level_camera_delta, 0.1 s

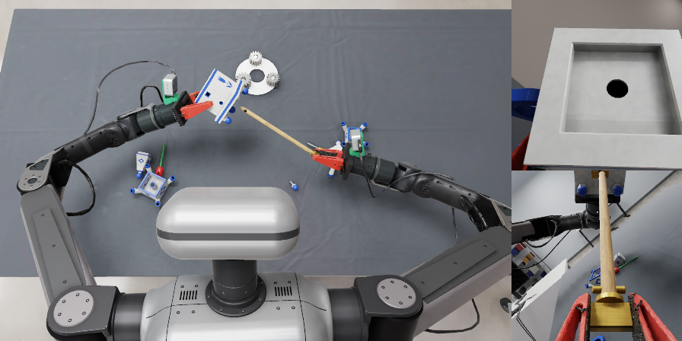R 172 961 351, -97 -7 24, 14 63 77, 24. L -98 875 466, 92 -36 16, -12 -63 -77, 70. Camera 1142, 1 95 31, 100 -1 0

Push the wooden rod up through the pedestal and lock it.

R494498501500499501476 L499499501500500499458
